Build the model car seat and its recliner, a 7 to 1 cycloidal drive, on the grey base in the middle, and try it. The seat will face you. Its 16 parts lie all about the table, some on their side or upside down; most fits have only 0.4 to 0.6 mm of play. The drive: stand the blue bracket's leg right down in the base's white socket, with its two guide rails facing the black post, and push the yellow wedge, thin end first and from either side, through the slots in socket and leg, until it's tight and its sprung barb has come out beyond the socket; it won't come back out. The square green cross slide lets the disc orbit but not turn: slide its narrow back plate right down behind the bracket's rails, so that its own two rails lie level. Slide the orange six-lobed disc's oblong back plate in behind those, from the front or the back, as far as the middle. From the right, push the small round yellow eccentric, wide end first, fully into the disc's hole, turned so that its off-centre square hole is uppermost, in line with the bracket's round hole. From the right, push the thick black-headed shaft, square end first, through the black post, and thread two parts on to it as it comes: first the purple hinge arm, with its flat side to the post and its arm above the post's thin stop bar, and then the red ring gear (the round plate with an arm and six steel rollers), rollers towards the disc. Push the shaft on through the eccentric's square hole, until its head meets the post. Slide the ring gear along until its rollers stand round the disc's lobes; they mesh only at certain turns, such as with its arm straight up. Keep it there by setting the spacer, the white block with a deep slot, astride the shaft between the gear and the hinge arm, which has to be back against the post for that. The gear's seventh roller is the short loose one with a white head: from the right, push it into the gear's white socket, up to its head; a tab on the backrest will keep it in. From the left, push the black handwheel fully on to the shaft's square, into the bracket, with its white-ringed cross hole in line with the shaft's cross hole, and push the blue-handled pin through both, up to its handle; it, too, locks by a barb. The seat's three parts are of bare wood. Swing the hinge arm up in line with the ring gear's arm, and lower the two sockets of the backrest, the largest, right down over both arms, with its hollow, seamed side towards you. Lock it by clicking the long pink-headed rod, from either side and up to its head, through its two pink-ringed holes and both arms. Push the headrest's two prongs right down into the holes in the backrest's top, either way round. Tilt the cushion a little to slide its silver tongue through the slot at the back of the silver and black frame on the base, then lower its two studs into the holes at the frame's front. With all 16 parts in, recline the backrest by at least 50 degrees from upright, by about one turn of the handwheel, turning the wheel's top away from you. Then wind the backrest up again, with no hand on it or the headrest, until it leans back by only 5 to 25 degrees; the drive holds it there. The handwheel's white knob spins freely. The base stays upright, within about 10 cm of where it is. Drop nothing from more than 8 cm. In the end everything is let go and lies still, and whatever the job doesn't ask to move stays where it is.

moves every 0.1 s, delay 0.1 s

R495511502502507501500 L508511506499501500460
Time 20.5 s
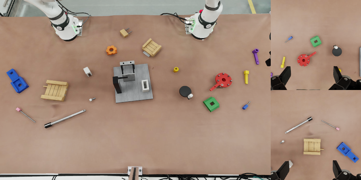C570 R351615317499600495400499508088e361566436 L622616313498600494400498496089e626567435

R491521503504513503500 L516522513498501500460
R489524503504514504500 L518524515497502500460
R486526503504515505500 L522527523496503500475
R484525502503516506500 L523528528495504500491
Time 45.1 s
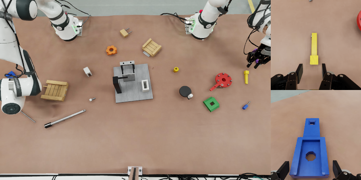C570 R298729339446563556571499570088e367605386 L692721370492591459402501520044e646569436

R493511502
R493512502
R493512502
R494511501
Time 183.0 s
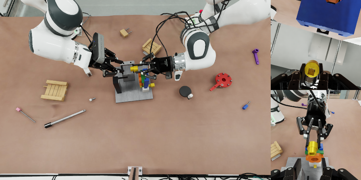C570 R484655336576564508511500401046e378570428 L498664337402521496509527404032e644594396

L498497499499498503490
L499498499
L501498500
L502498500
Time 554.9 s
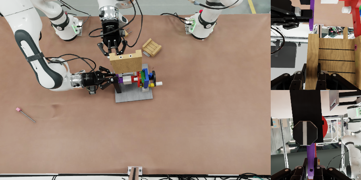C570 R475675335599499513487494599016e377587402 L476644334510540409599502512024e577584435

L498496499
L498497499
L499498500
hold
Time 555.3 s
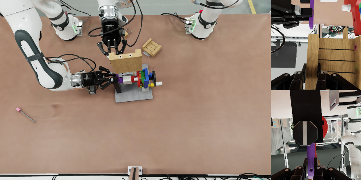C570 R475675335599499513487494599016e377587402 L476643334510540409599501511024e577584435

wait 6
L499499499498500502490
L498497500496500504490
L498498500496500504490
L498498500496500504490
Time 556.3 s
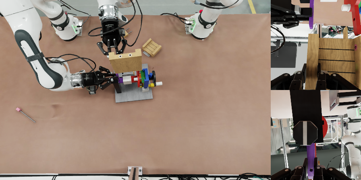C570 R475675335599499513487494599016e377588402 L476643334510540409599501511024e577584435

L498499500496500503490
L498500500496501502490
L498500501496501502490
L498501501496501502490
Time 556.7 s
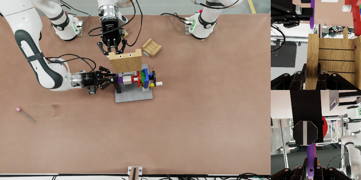C570 R475675335599500513487494599016e377588402 L476643334510540409599502512024e577584435

L498501500496501502490
L499501500496501502490
L499501500496501502490
L499501500496501502490
L499501500497501501490
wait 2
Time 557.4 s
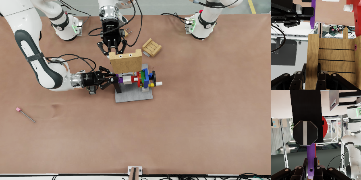C570 R475675335599500513487494599016e377588402 L476644334509538408599504511024e577584435

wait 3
L500500499
L500501499
hold
L500502500
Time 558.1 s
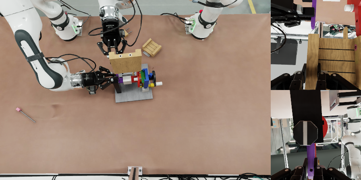C570 R475675335599500513487494599016e377588402 L476644334509537407599504511024e577584435

L500503501
L500504501
L499504501
L499504500
L499504500
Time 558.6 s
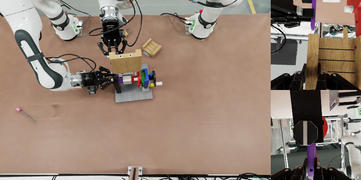C570 R475675335599500513487494599016e377588402 L476644335509537408599504511024e577584435

L499504499
L499505499
L499506499
L499507500
L499507500
L499508499
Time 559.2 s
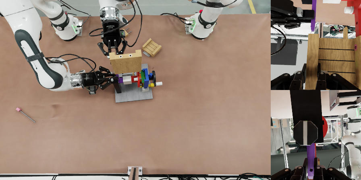C570 R475675335599500513487494599016e377588402 L476645335508537407599504510024e577584435

L499508499
L500508499
L500507499
L500506498
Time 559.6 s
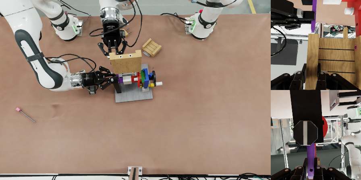C570 R475675335599500513487494599016e377588402 L475646335508537407599504510024e577584435

L500506498
L500506498
L500506498
L500506498
L500504499
L500503499
hold
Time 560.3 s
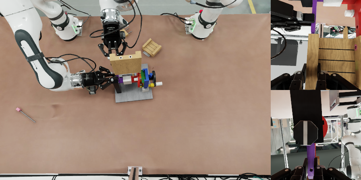C570 R475675335599500513487494599016e377588402 L475647335508537407599504510024e576584435

L500498499
L500497499
L500497499
L500497499
L500497499
L500497499
L500497500
L500498500
hold
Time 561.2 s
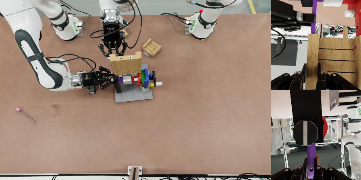C570 R475675335599500513487494599016e377588402 L475647335508537407599504510024e576585435

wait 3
L499501500
L497501499
L497502499
L497502499
L498503499
L498504500
L498504500
L498504500
L498503500
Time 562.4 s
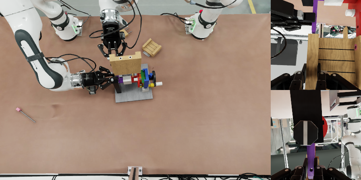C570 R475675335599500513487494599016e377588402 L475647334508537407599504510024e576585435

L499502500
hold
hold
hold
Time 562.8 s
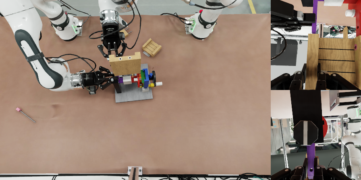C570 R475675335599500513487494599016e377588402 L475648334508537407599504510024e575585435

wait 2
L499501502
L499501502
L499501502
L499502502
L500502502
L500503502
L500503501
L500503501
L500503501
L500503501
L500503501
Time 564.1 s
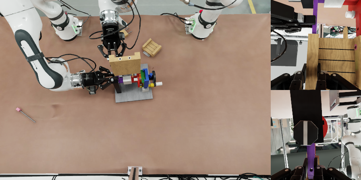C570 R475675335599500513487494599016e377588402 L475649334508537407599503510024e575586435

L500504501
L500504501
L500504500
L501505500
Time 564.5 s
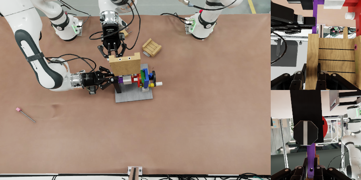C570 R475675335599500513487494599016e377588402 L474650335509537408599503510024e575586435

L501505500
L500505500
L500506500
L500506500
L500505500
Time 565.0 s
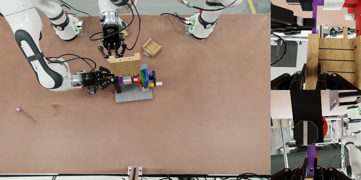C570 R475675335599500513487494599016e377588402 L475650334509537408599502510024e574586434

L500504500
L500504500
L500504500
L500502500
hold
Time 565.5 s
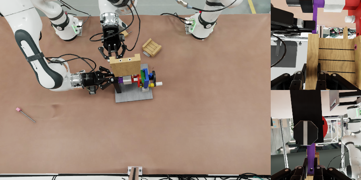C570 R475675335599500513487494599016e377588402 L475652334509537408599503511024e574587434

L500497500
L500497500
L500497500
L500497500
L500497500
L500497500
L500497500
L500497500
R500500500500500500530 L500497500
R500500500500500500530 L500497500
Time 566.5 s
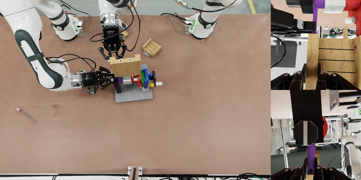C570 R475675335599500513487494599016e377588401 L475653334509538408599504511024e574587434

R500500500500500500530 L500497500
R500498500500500500519 L501498500
R499495498499500500506 L502498500
R499493497 L502498500
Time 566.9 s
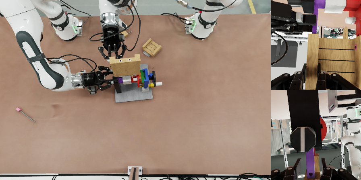C570 R476677336599500513487493599045e378588401 L474652335508538408599505511024e574586434

R499493497 L502498500
R499493498 L501499500
R499494498 L501500500
R499495500
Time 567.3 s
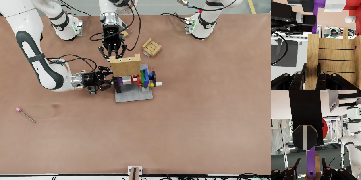C570 R476676335599500513487493599045e378588401 L474652335508537408599505510024e574586434

R498497500
R498498501
R498499501
R499500502
